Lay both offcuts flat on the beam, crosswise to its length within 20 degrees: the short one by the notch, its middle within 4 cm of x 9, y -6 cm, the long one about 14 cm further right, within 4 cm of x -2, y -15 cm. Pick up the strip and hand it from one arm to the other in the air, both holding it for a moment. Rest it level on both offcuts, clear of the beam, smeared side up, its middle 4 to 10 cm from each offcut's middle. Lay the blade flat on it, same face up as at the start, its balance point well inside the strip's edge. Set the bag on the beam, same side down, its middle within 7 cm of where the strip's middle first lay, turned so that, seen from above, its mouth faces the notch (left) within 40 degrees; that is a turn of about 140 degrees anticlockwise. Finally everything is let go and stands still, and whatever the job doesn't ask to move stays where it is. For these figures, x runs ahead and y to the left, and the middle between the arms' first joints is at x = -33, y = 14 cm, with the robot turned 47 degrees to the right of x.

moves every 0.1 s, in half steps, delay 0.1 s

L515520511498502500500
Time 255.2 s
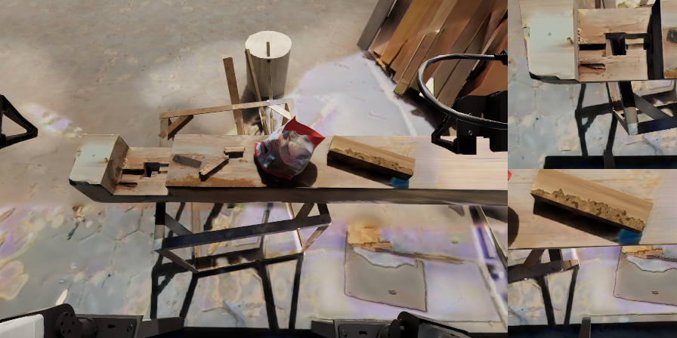C560 R579569303501588547600501496098 L405568307498588548600503498098

L530538522
L544556531496504500500
L548556536498502500500
L545552541502500500500
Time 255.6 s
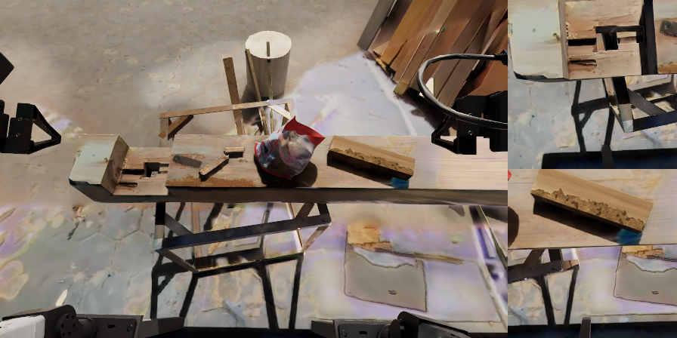C560 R579569303501588547600501496098 L411576310501590544600503493098

L545552543502500500500
L543554547
L544556549500498500500
L545558547500498500500
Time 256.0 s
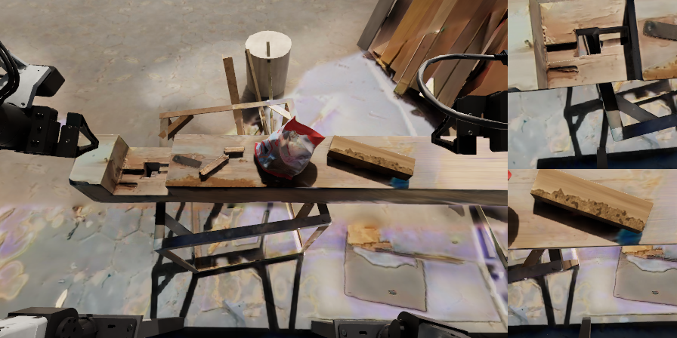C560 R579569303501588547600501496098 L420585316502591542599503489098

L547558548500500500500
L545558545
L547558546500500500500
L547558546
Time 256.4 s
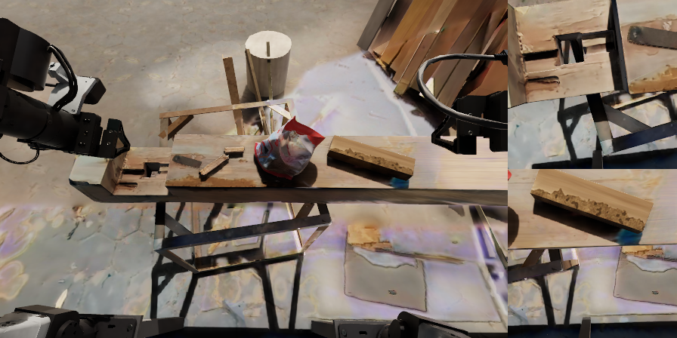C560 R579569303501588547600501496098 L428595321503592540599503486098

L547560546500500500500
L547560544500500500500
L547560544500500500500
L547560542500500500500
